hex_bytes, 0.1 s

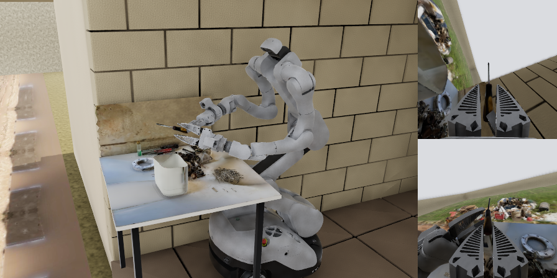R -111 590 1753, -67 20 -72, -69 19 70, 24. L -146 574 1697, -94 -25 24, 30 -93 23, 48. Camera 827, 0 34 94, 100 0 0

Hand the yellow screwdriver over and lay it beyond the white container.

800800800800800800FFF80C80480A8038147F6F4A
